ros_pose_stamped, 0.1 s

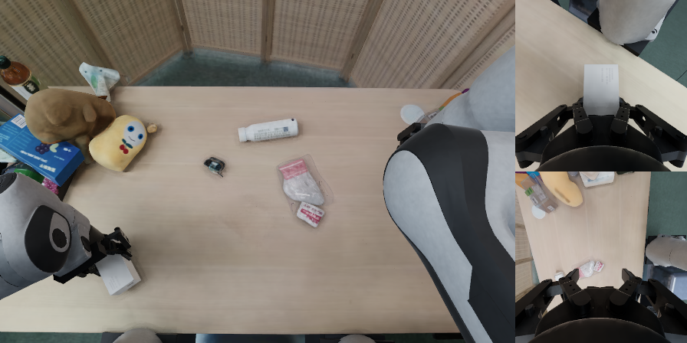R 334 -253 310, 2 2 -100, -100 2 -2, 85. L 213 326 41, -27 -21 -94, -60 80 -1, 56. Camera 164 -19 797, 36 1 -93, 3 -100 0
right_pose: {position: {x: 0.3336, y: -0.2535, z: 0.3097}, orientation: {x: -0.699, y: 0.715, z: 0.000, w: 0.012}}
right_gripper: {position: 0.0849}
left_pose: {position: {x: 0.2129, y: 0.3261, z: 0.0409}, orientation: {x: 0.308, y: -0.935, z: 0.059, w: 0.163}}
left_gripper: {position: 0.0561}

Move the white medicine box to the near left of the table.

left_pose: {position: {x: 0.2129, y: 0.3280, z: 0.0335}, orientation: {x: 0.310, y: -0.935, z: 0.057, w: 0.165}}
left_gripper: {position: 0.0162}
